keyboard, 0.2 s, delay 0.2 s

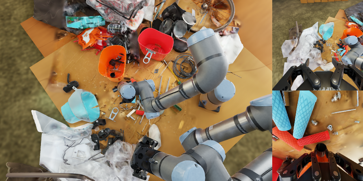R -110 1179 424, -22 87 45, -90 0 -44, 36. L -1 779 -22, -46 87 16, 36 2 93, 88. Camera 1213, 0 95 31, 100 0 0

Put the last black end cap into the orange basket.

R> d3 r27 s5 q1 x36
